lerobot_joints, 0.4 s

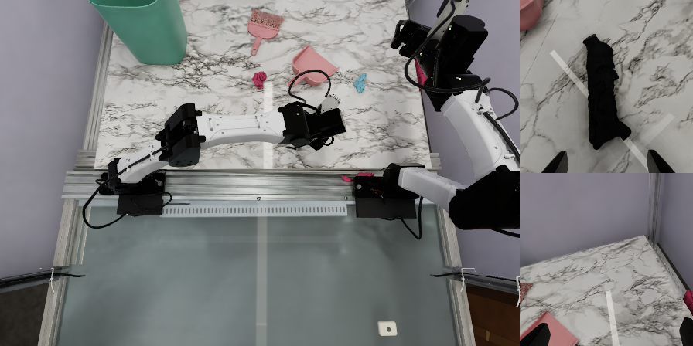R joints 2 62 45 -4 3 14, 374 -402 252, 93 -3 -36, -11 -97 -22, 94. L joints -79 143 128 -48 -20 -34, 173 -169 70, 43 -36 -83, -64 -77 -1, 59. Camera -150 2 812, 23 0 -97, 1 -100 1
{"right_j1.pos": 2.2, "right_j2.pos": 62.4, "right_j3.pos": 45.1, "right_j4.pos": -4.5, "right_j5.pos": 3.0, "right_j6.pos": 14.4, "right_grip.pos": 100, "left_j1.pos": -79.4, "left_j2.pos": 143.0, "left_j3.pos": 128.1, "left_j4.pos": -47.5, "left_j5.pos": -20.1, "left_j6.pos": -34.3, "left_grip.pos": 62}

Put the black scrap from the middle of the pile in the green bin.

{"right_j1.pos": 2.2, "right_j2.pos": 62.4, "right_j3.pos": 45.1, "right_j4.pos": -4.5, "right_j5.pos": 3.0, "right_j6.pos": 14.4, "right_grip.pos": 100, "left_j1.pos": -76.9, "left_j2.pos": 152.4, "left_j3.pos": 136.6, "left_j4.pos": -45.2, "left_j5.pos": -18.4, "left_j6.pos": -31.6, "left_grip.pos": 62}
